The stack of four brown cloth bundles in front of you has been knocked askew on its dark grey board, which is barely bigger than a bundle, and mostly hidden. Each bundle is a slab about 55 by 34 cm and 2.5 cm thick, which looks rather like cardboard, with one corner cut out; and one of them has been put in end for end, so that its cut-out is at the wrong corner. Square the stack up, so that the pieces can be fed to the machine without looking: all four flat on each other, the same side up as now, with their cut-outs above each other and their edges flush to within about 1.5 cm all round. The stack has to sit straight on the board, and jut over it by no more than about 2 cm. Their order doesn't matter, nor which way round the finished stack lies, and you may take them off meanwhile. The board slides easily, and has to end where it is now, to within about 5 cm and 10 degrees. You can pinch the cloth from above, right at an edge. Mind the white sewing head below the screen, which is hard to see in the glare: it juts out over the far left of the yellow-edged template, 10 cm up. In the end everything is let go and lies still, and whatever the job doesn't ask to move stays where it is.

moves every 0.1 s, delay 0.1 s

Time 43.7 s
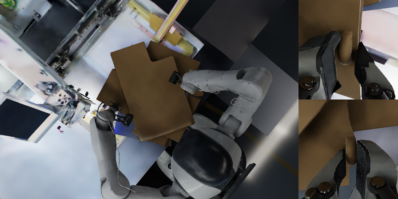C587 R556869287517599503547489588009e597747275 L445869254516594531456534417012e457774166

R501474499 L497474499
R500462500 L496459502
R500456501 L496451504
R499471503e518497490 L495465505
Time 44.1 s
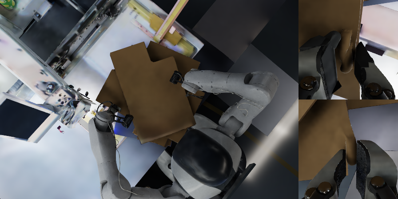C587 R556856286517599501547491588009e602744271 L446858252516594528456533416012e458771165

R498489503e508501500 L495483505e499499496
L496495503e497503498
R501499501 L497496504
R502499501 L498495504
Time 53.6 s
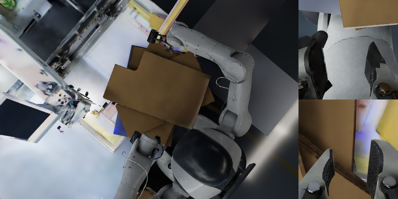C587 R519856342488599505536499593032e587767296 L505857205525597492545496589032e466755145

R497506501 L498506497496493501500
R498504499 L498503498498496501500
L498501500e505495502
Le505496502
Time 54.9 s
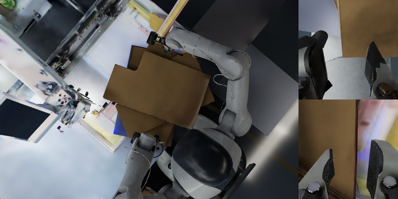C587 R518869343486599506537500593032e585773300 L504872204525596491538499592032e472751158

R502509500 L499509500
R502508500 L499507500e504499509
R501504501500501499468 L499504500500500500468e505497507
R502503500499501499468 L499502500500500501468
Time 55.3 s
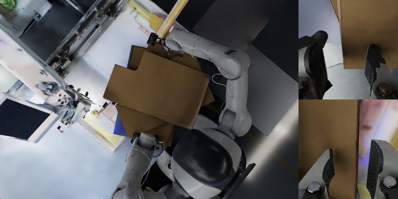C587 R518873342486599506538500593026e585774300 L504875204526596491538499592026e471752161

R502502501500500499481 L498501497499500501481
R502501500500500499492 L499500501500501500492
R502501500500500499492 L499500501500501500492
R502501500500500499492 L500501501500500500492
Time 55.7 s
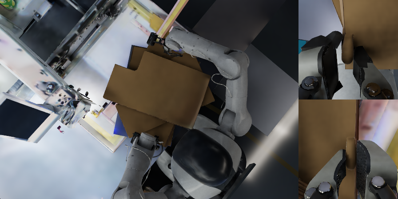C587 R518873343487599505538500592010e584774300 L504875203525596490538500592009e472751161

R502491500 L500490501
R501480500 L500479501
R500466499 L500467503
R499458498 L500460504
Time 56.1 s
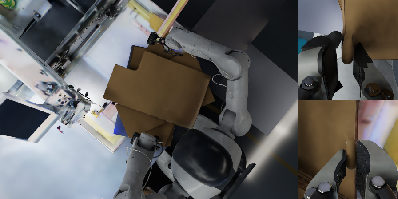C587 R519867342489599504539500592010e586772299 L504868203525596489538500592009e476748157

R496452501 L500456504e527477476
R495450503502499503492e511487493 L499456503e531476477
R493466503502499503492e509493497 L496474502
R494483503501500503492 L497492502
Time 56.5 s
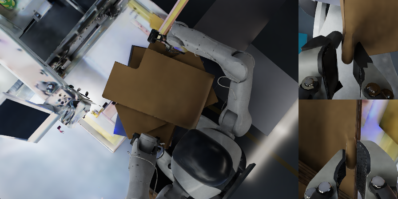C587 R519852342488599505538500593010e588768297 L504853204525596490539500592009e483741150

R497494502
R497495502
R496494502
R496494501
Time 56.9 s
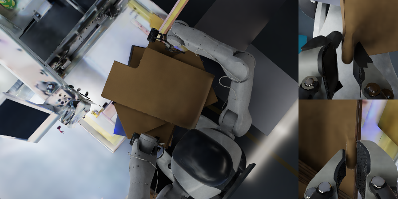C587 R519852342488599504538501592010e589768297 L504853204525596490539500592009e483741149

R497495501
R498496501
R498497501
R499498501
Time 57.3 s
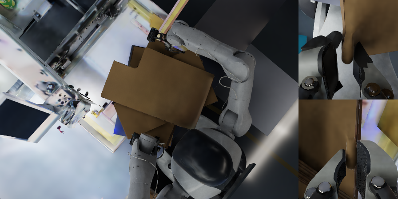C587 R518851342487599505538501593010e589768297 L504853204525596490538500592009e484741149

hold
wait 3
R485500500501496500492 L504499498500496500492
R470499500500492500492 L508499497500492500492
R463501498500490499492 L508499496500491501492e527487501
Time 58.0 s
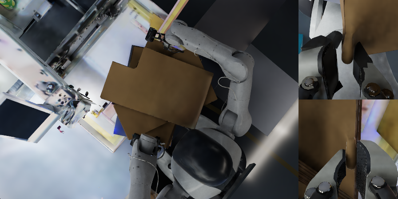C587 R512850342486599504533501595010e585769297 L506852204527596492533499595009e486739149

R475503499500493499492 L505500497500494501492e529487505
R475505497500494499492 L504502497499494502492
R470506497500492499492 L507503499499492501492
R476514497500494499492 L504511498499495501492
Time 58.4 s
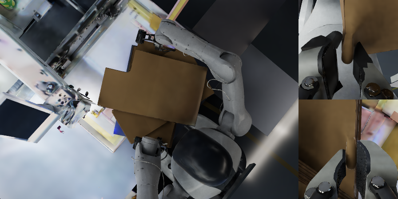C587 R502850342486599503523500597010e575772296 L509852204527596494523499597009e494736150

R487522498500497499492 L502518498500497501492e508499516
R497528499 L501524498e503502522
R501528499 L499526497
R503529499 L499527497
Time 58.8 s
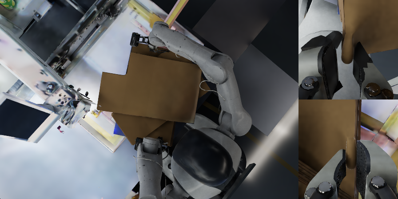C587 R496857341485599503519500598010e568777296 L510859204526596496519499598009e496736156

R505531499 L500527497
R505532499 L500527497
R505532498 L501527499
R505526496 L501520500
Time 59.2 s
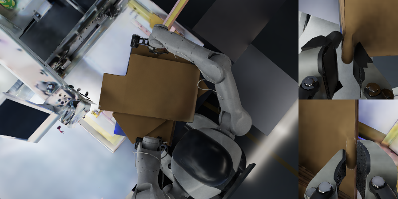C587 R495868342484599504519499598010e567781298 L510871203527596495519500598009e492740165

R506520496498499498492 L500513500
R506514495498499498524 L500507500500501500524
R506511495498500498524 L500503500500501500524
R506509496499500497518 L500502500500500500518
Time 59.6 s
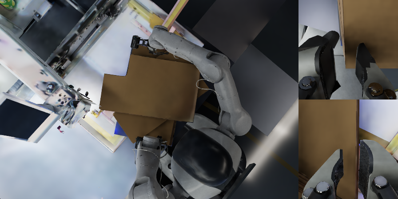C587 R495870342484599504519499598022e566782298 L510874203527596495519500598021e490742169

R505509496
R505509496
R506508497
R505506497
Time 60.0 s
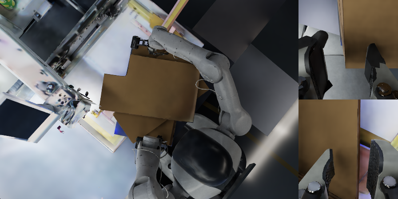C587 R496872342486599504519499598032e566782298 L511874203527596495519500598032e491741168

R503486498 L499483500
R501468499 L499466500
R497455502 L500457504
R497453501 L500457503e510487459
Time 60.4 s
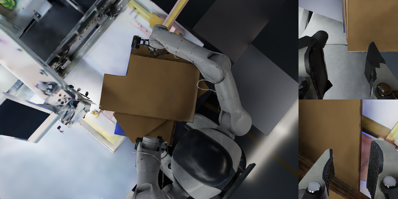C587 R497865341488599502519500598032e567780297 L510866202527596494519501598032e493739162

R497471501 L500474504e503494474
R496488501 L500491504
R499498499
R499499499
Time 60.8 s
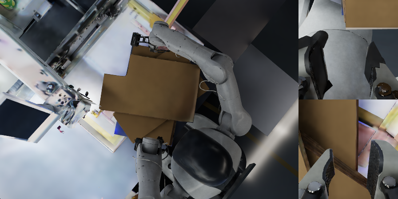C587 R497856341487599503519500598032e569776296 L510857203527596495519500598032e494736153

hold
R499499499
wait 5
R512499498500506500500 L486499505500506501500
R525499496501512499500 L472497509501513501500
R526499498500510498500 L475497510501509500500
R526500497500510498500 L475499510500508500500e489506508
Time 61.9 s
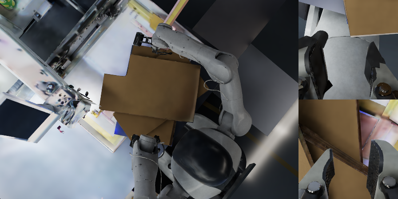C587 R502855340488599505529499596032e574772296 L503856205524597493531500595032e490738154

R531501496501513498500 L469501511500512500500e489507512
R526500496501510499500 L474502509500509501500
R525499496501511499500 L475502508500509500500
R530500496501513499500 L469501510500513500500
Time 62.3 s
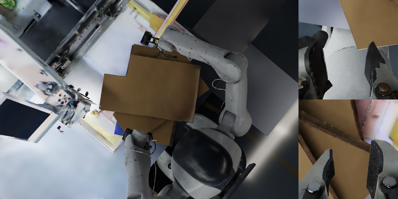C587 R513855338492599509546496589032e583767296 L491856209522597488547500588032e485741157

R525500497500510499500 L473501509500509500500
R525500496501511499500 L474502508500509500500
R530500495502513499500 L469502509500513500500
R525501495501510499500 L474501509499509500500
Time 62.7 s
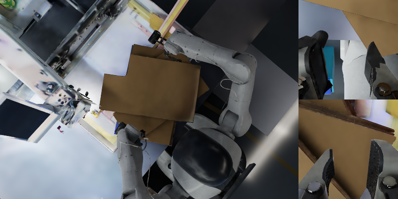C587 R523855336495599512559493581032e590764295 L481856212520597486560499580032e482744161

R524500496501510500500 L475502509499509500500e487512510
R526500496501512500500 L472502509500511500500e486513509
R526501496501511500500 L475501509500510499500
R520503497501508500500 L480504506499508499500
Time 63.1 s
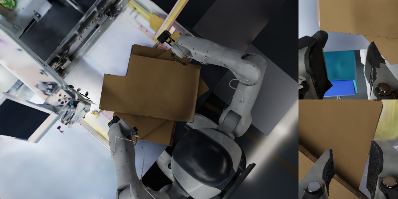C587 R534855335498599515572491569032e599762293 L469856216517597482573500568032e477749165

R516505497500506500500 L484507505499506499500
R513505498500506500500 L487506504500504500500
R511504498500505500500 L489505503500503500500
R508504498500503500500e509505502 L492504502499503500500
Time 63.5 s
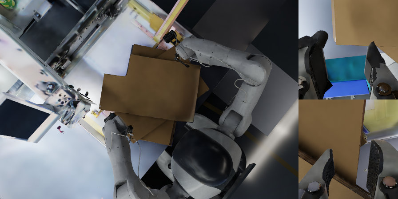C587 R539857334499599516577490563032e604762293 L463857218516597480578499562032e475752168

R507504499500503500500e508505503 L493504502499503500500
R506503498500503500500 L494504502
R506502499 L493504501500502500500
R507503499500503500500 L493504501500503499500
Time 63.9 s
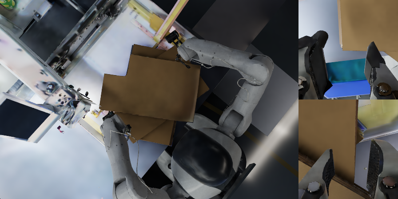C587 R541857333499598517579490560032e607763293 L461858219516597479580500559032e474753170

R506503499500503500500 L495503501
R503502499 L498502501
R502502500
R502502500
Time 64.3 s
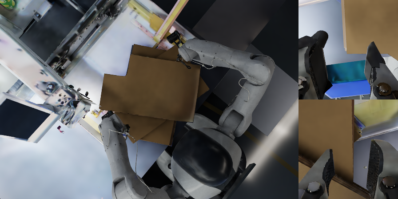C587 R542858333500598518581490558032e608763293 L460859219516596479581499558032e473754171

R502501500
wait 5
R500514500 L499514500
R500528500 L499528500
R500526497 L500525498
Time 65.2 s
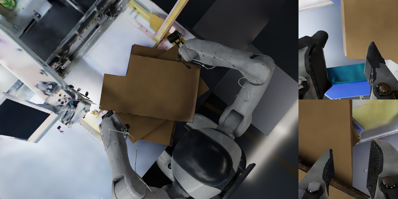C587 R543863334500598518581490558032e607765294 L459864220516596479581499558032e472756172

R500515497 L501514498
R498508499 L500508500
R499507499 L500507500
R499505499500500500468 L499504500500501501468
